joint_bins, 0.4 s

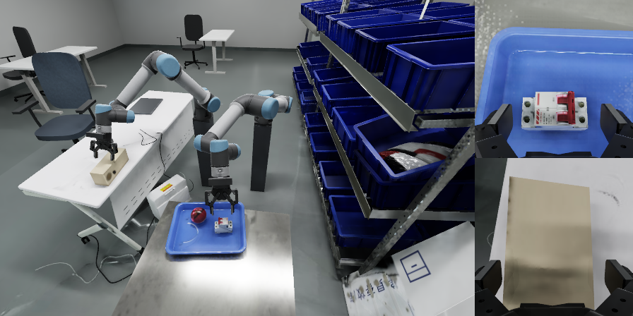R joints -224 -48 86 -149 -76 -46, 693 -651 75, 43 -8 -90, 5 -99 11, 85. L joints -200 -20 28 -128 -73 -27, 1004 101 107, 55 11 -83, 20 -98 0, 72. Camera 1552 232 845, -78 -10 -62, -12 99 0

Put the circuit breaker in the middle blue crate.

128 130 129 125 128 128 255 129 134 120 130 128 129 204
